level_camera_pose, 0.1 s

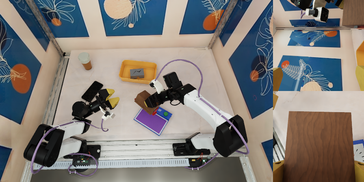R 62 797 408, -70 70 13, 59 47 65, 72. L -127 739 407, 87 -16 46, 13 99 9, 93. Camera 961, -2 86 51, 100 2 0
R516699352430570513559547565072 L468685352587484546513599509093

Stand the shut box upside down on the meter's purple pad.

R522704349449578537568510573062 L468686351588486546512599506093
